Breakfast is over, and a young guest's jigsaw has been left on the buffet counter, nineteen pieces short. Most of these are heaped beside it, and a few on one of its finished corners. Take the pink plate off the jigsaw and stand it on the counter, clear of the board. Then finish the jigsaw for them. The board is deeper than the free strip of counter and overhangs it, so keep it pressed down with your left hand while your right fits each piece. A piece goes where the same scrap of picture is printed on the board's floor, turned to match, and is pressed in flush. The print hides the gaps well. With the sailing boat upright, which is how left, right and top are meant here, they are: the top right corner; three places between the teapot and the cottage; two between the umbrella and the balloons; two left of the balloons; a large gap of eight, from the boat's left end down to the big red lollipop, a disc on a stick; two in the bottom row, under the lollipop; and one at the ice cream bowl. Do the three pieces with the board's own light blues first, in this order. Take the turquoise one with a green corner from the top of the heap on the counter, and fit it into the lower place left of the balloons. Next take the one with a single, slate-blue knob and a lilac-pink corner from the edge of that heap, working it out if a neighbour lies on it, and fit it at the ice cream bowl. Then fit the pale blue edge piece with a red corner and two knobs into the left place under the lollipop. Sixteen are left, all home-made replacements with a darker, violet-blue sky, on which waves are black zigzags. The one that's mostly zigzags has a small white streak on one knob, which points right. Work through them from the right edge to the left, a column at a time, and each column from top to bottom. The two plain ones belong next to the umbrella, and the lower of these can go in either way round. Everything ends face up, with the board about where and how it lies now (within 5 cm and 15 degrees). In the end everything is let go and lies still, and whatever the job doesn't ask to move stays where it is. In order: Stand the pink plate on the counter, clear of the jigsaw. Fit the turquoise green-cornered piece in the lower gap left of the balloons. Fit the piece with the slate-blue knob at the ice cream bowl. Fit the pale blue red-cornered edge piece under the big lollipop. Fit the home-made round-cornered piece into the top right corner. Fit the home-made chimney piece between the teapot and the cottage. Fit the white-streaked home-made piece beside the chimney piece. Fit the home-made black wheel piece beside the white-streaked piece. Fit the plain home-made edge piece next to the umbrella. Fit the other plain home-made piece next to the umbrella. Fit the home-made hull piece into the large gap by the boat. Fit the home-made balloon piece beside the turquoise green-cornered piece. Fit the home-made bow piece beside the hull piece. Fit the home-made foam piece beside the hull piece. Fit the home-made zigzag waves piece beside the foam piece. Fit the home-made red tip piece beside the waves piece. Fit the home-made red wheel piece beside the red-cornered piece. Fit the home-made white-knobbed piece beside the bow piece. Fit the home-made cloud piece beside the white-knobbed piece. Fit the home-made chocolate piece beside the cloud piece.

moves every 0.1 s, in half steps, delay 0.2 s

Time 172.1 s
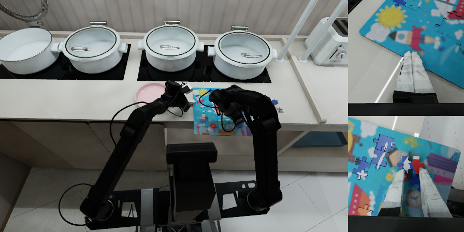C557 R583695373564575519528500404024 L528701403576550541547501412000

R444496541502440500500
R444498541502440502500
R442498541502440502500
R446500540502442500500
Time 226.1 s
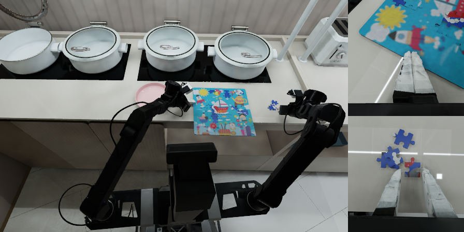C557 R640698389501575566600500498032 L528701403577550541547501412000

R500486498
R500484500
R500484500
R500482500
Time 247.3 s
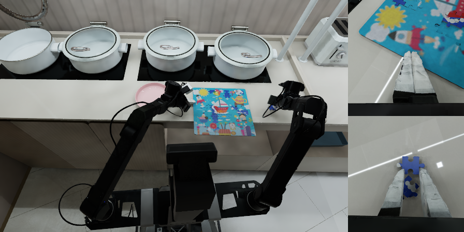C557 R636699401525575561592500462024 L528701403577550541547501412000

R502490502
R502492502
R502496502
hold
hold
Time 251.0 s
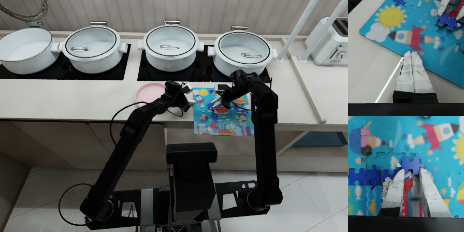C557 R549699395433574503504499600024 L528701403577550541547501412000

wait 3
R497502497 L498506502
R493502494 L498510502
R491504494 L498510502
R493504496 L498510502
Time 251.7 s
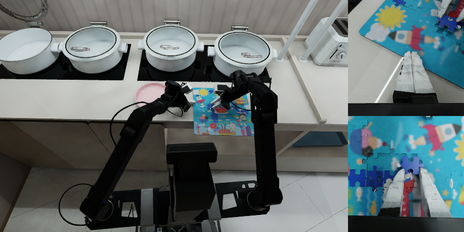C557 R549700394433574502504500600024 L528701403577550541547501412000

R496506499 L498510502
R500508500 L498510502
R500504500500498500514 L498510502
R502502500500498498509 L498510502
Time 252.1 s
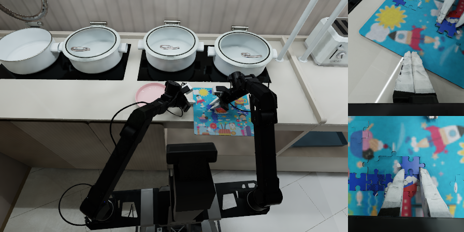C557 R547701394433574502503500600024 L528701403577549541547501412000

L498510502
L498510502
L498510502
L498510502
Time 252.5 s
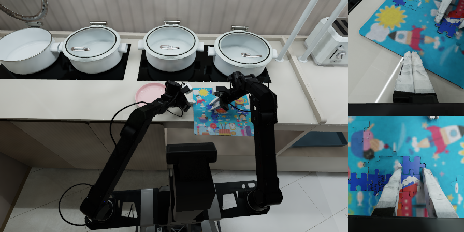C557 R547701393433574502503501600034 L528701403577549541547501412000

R500494502502500500500 L498508502
R500488502504500501500 L498504502
R500482502 L498502502
R500482502504500501500
R500486502
R500490500
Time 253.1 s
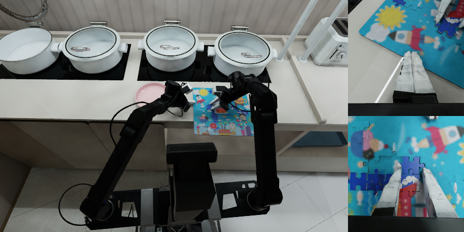C557 R548701394433574502503500600034 L528701403577549541547501412000

R500494500
R500494500
R500496502
R500496502
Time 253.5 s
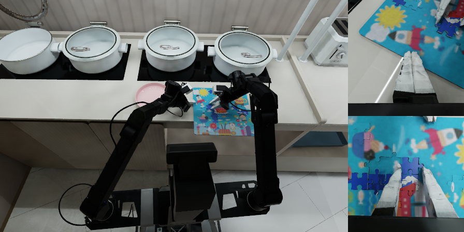C557 R548699394433574503503499600034 L528701403577549541547501412000

hold
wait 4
R493502494498500500467 L498504502
R486506489498500500467 L498508502
R483506486496500499481 L498510502
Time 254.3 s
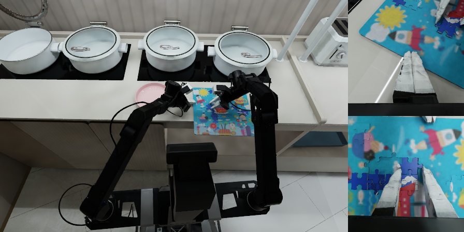C557 R547699394433574503503498600026 L528701403577549541547501412000

R488506489 L498510502
R497510497 L498510502
R503514503 L498510502
R503512503 L498510502
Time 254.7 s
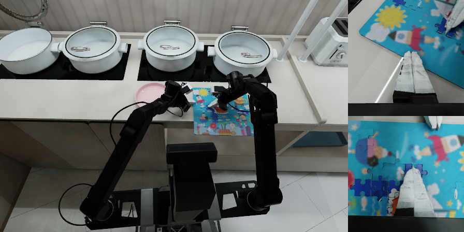C557 R545700392433574502502499600000 L528701403577549541547501412000

R503512503 L498506502
R503514503 L498500502
R503512503
R502508500
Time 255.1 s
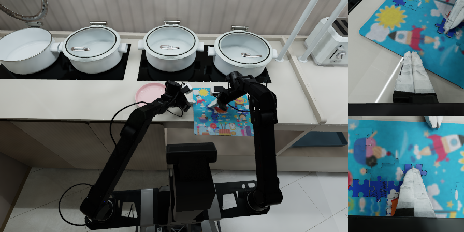C557 R545700393433574502502499600000 L528701403577549541547501412000

R502508500
R502506500
R502506500
R502506500
R502506498
R502506500
hold
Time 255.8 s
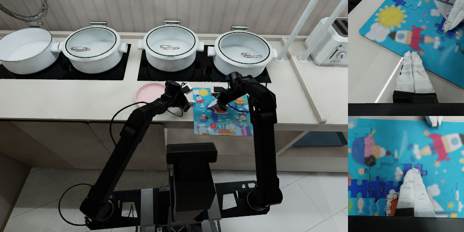C557 R545701393433574502502499600000 L528701403577550541547501412000

hold
R502494500502500500500
R502486500
R502476500
R502468500498502500500
R506472501500512500533
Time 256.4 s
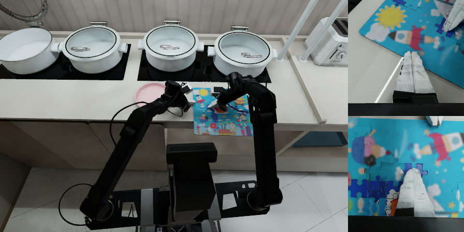C557 R545701393433574502502500600000 L528701403577550541547501412000

R511482504502520500533
R533482499502540500523
R547478498502556500505
R561474493504560501500
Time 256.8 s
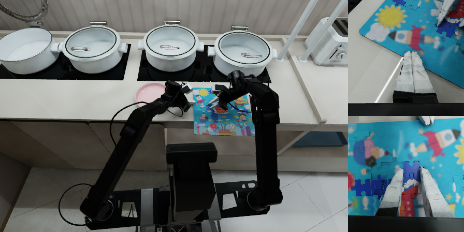C557 R547699394434575509514501599030 L528701403577550541547501412000

R563476491504560501500
R569482492502560500500
R571482493502558500500
R575482494504560501500
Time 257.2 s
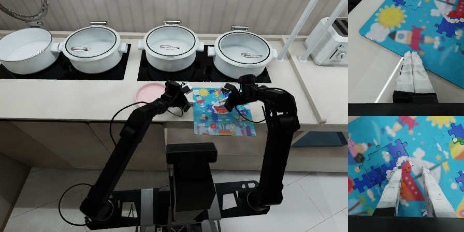C557 R559696395444575536555501583032 L528701403577550541547501412000

R577482494504560501500
R579484494502560500500
R580484497502560500500
R582486497504560499500
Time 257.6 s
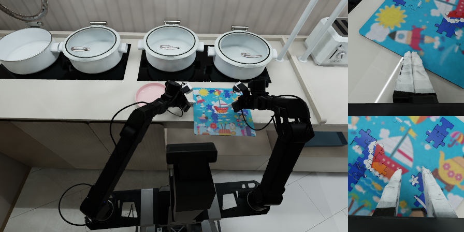C557 R575694395466575557586501551032 L528701403577550541547501412000

R582486499504560499500
R580488499502560500500
R578488498502560500500
R576490500504558501500
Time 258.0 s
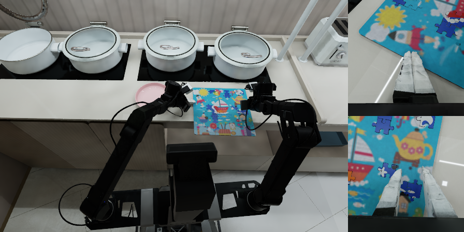C557 R592693395495575566600500508032 L528701403577550541547501412000

R575490502504558501500
R573492503502560500500
R569496505500560500500
R562498505500560500500
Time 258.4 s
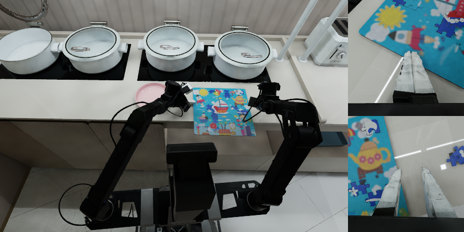C557 R608693395524575562593500464032 L528701403577550541547501412000

R560500505502560500500
R552502505502558498500
R548502504500558498500
R535502508500550500500
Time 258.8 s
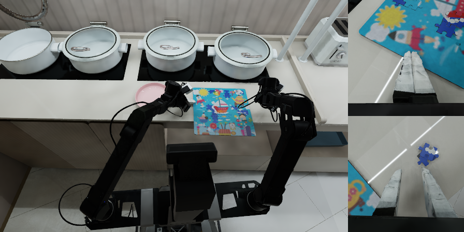C557 R622694394549575545568500427032 L528701403577550541547501412000

R527502508502544500500
R517506506502524500500
R511510504
R508508500
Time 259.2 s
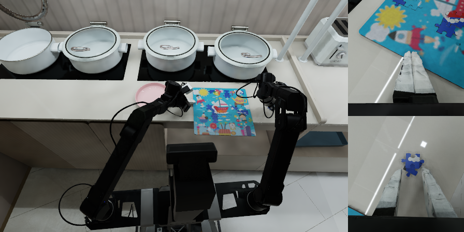C557 R629696394561575526539500408032 L528701403577550541547501412000

R506506499
R500504498
hold
hold
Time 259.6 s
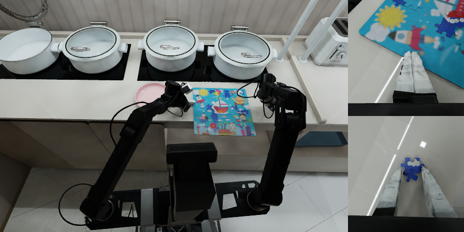C557 R631697395562574525537500407032 L528701403577550541547501412000

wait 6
R502506498
R505510497
R503514497
R505514497
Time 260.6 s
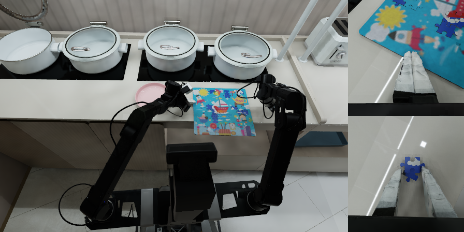C557 R631698395562574526538500407032 L528701403577550541547501412000

R505512497
R505512497
R502512498
R502510498
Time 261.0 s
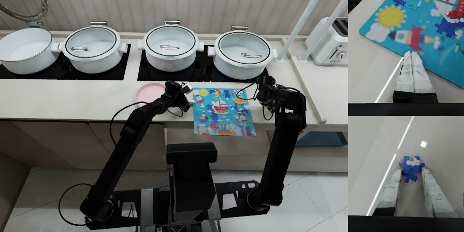C557 R631700394562574526538501407032 L528701403577550541547501412000

R502506498
R502504498
R502504498
R502504498
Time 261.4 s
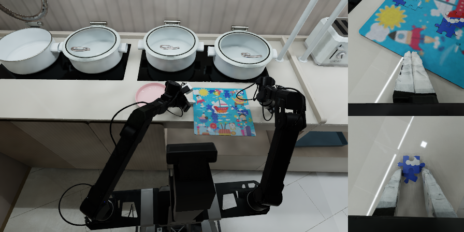C557 R631701394562574526538501407032 L528701403577550541547501412000

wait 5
R500500500500500500487
R500500500500500500487
R500500500500500500492
R500500500500500500495
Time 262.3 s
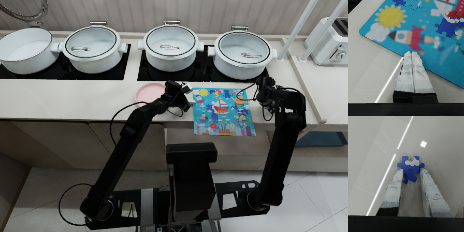C557 R631702394562574526538501407026 L528701403577550541547501412000

R500500500500498500495
R500500500500498500495
R498490500502500500505
R500482500504500501500
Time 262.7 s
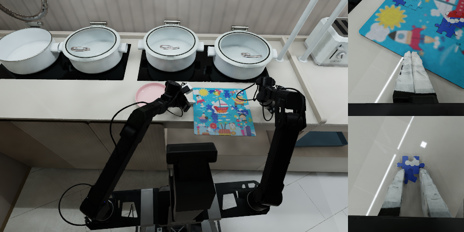C557 R631702394562574526538501408024 L528701403576550541547501412000

R500474500
R500464500500500500500
R501470504
R501480506
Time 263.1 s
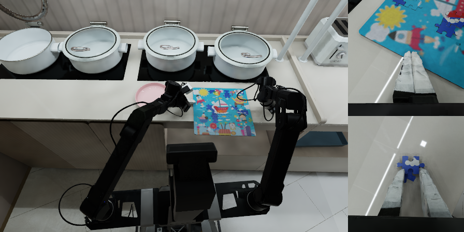C557 R631700393561575525538500408024 L528701403576550541547501412000

R501490504
R500492502
R500492502
R500492502
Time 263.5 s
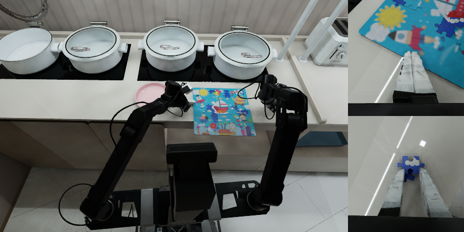C557 R631698394561575525538500408024 L528701403576550541547501412000

R500494502
R500496502
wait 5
R482498500500490500500
R464496498500480500500
R416492492500462500500
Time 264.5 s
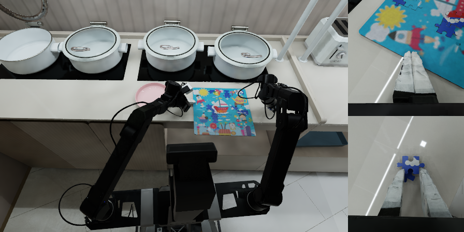C557 R631697394561574527539501408024 L528701403576550541547501412000

R378494488498450500500
R358494486498448500500
R358496484498452500500
R360498484498454500500
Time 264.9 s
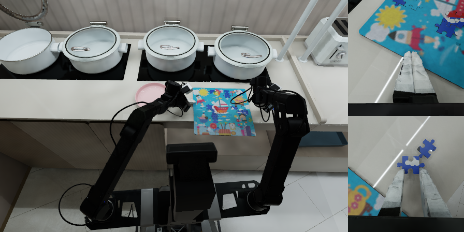C557 R614695394553574542562501421024 L528701403576550541547501412000

R360500484498454500500
R358500484498454500500
R358502484498454500500
R358506484498450500500
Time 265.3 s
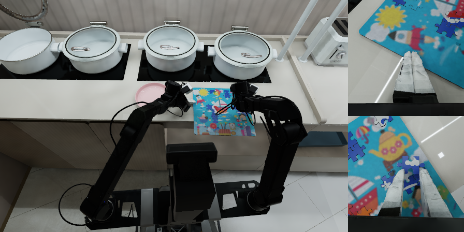C557 R587693392537574556583501444024 L528701403576550541547501412000

R361508482498448500500
R383512483498452500500
R403516485498454500500
R437520487498466500500
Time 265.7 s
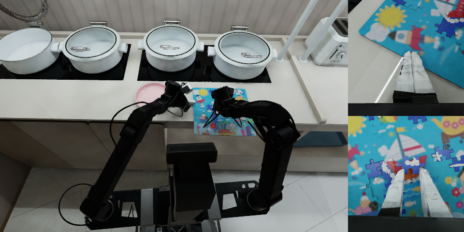C557 R559693389516574566597501476024 L528701403576550541547501412000

R462522488498476500500
R478524489497486497500
R488528489497496497500
R492528490
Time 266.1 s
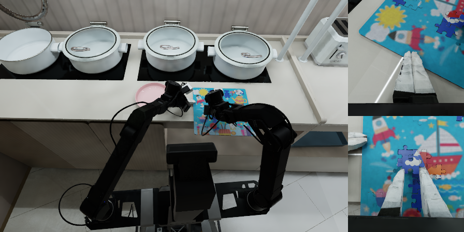C557 R548695387501573568600502497024 L528701403576550541547501412000

R496526491
R497516493
R499510494
R499510496
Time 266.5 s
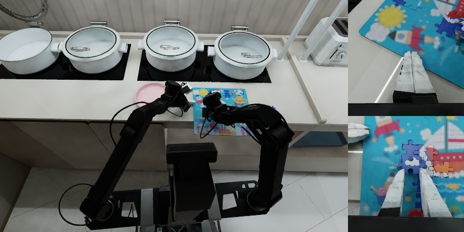C557 R546698386500574568600501499024 L528701403576550541547501412000

R501508496
R501508496
R501508496
R500508498
R500506498
hold
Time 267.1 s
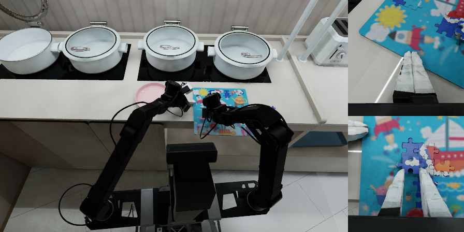C557 R546699386500574567600501499024 L528701403576550541547501412000

hold
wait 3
R498506500 L498506502
R498512500 L498510502
R498514500 L500510502
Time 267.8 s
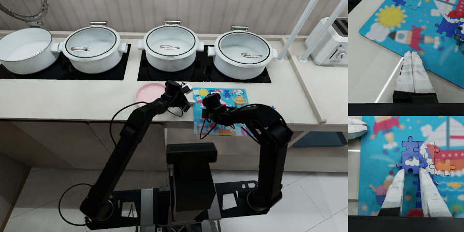C557 R546699386501574567600500499024 L528701403576550541547501412000

R500512500 L498510502
R500506500500500500514 L498510502
R500502498500500500509 L498510502
L498510502
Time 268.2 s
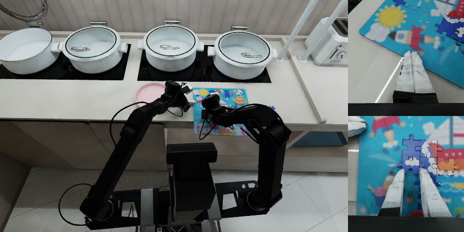C557 R546701386500574567600500499026 L528701403577549541547501412000

L498510502
L498510502
L498510502
R500494500502500502500 L498508502
R500488502 L498504502
R500484500503500503500 L498502502
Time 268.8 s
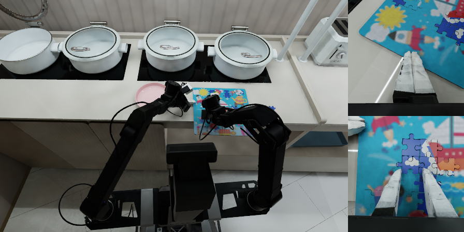C557 R546701386501574567600500499033 L528701403577549541547501412000

R500482502 L498502502
R499486504
R500494502
R502496502
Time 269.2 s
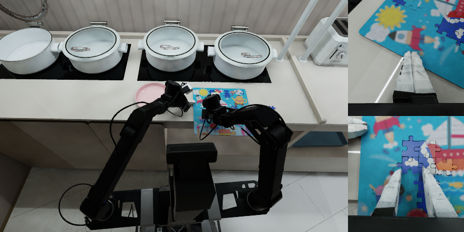C557 R546700386500573568600501499033 L528701403577550541547501412000

R500496502
R500496502
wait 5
R501502506498500498467 L498506502
R501504513497500497467 L498508502
R501504515497500497481 L498510502
R504514509 L498510502
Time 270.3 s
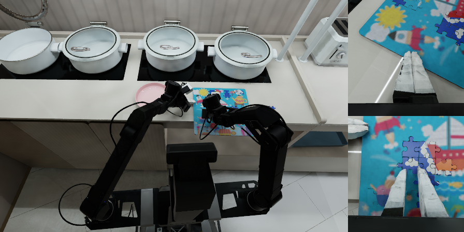C557 R546699386500573568600501499010 L528701403577550541547501412000

R503518505 L498510502
R502518502 L498506502
R502518500 L498500502
R502514498
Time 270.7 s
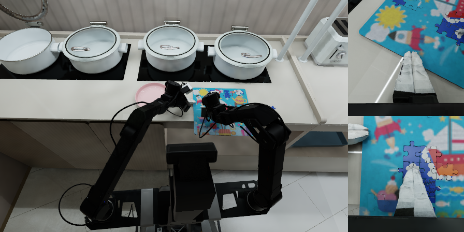C557 R545700388500574568600501498000 L528701403577549541547501412000

R504512499
R502508498
R502508498
R502508498
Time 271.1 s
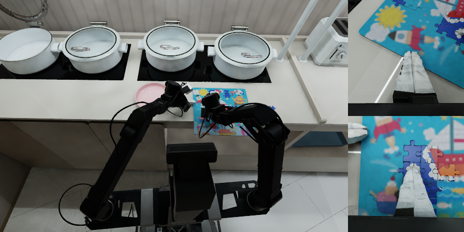C557 R545701388500574567600501498000 L528701403577550541547501412000

R502508498
R502506498
R502504500
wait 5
R500492500502500502500
R500482500503500503500
R500474500
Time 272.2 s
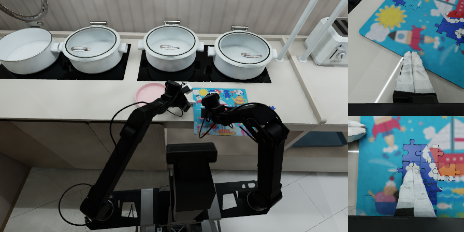C557 R545701388500574567600501499000 L528701403577550541547501412000

R500470500500500500500
R520470502500500500533
R539470508502500500533
R588470511503504503523
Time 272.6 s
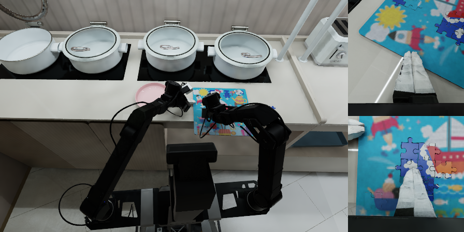C557 R547700387501575566600500499005 L528701403577550541547501412000

R621472510502504502505
R643474512502506500500
R643476512504506501500
R641482510503506503500
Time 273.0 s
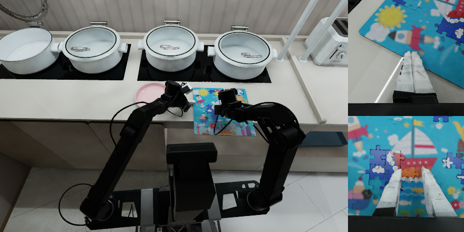C557 R564696389500575566600500500032 L528701403577550541547501412000

R643484510502506502500
R643486512502506500500
R643490510502508500500
R643492512504508501500
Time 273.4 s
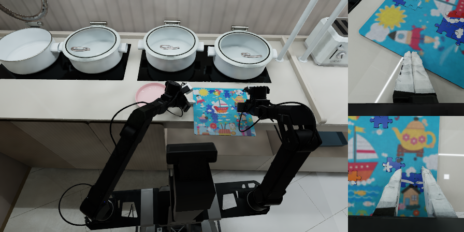C557 R591694391500575566600500499032 L528701403577550541547501412000

R643500510502506500500
R627508509
R611512506502506498500
R563514501
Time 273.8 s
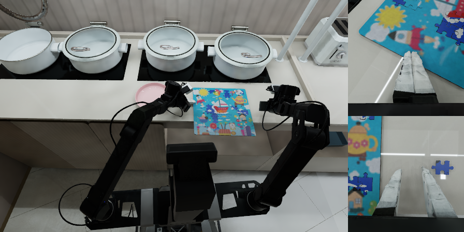C557 R618694393502575566600500497032 L528701403577550541547501412000

R527512498
R506508501
R502508498
R502506498
